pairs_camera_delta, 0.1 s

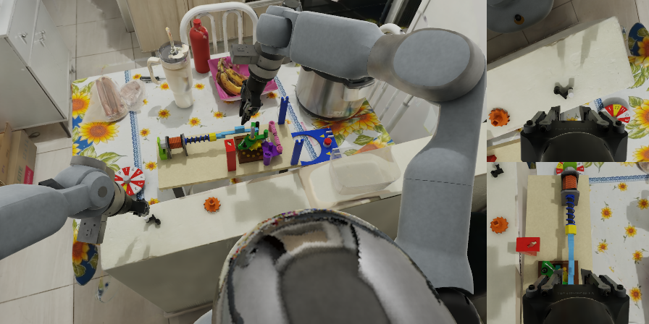R -5 -127 935, -28 54 80, -17 -84 51, 30. L -266 128 841, 5 27 96, -99 -12 9, 32. Camera 1019, 0 -53 -85

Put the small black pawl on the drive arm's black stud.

R: position x=+0 y=+0 z=+0 rotation rx=-0.1 ry=+0.0 rz=+0.0 grip=+1 | L: position x=-5 y=+16 z=-6 rotation rx=+0.1 ry=-0.9 rz=-3.4 grip=-1
